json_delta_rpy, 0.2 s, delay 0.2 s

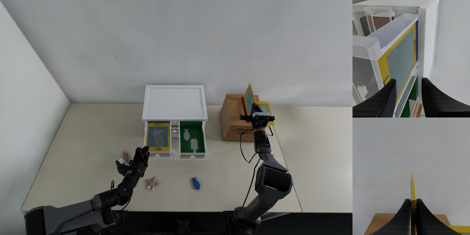R 497 -399 305, 99 -4 11, -4 -100 0, 4. L 257 140 262, 91 -25 -34, 34 -1 94, 26. Camera -100 12 1055, 57 -1 -82, 1 -100 2

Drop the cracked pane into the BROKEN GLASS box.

{"right": {"position": {"x": -1.1, "y": 0.6, "z": -12.2}, "grip": 0.00}, "left": {"grip": 0.28}}
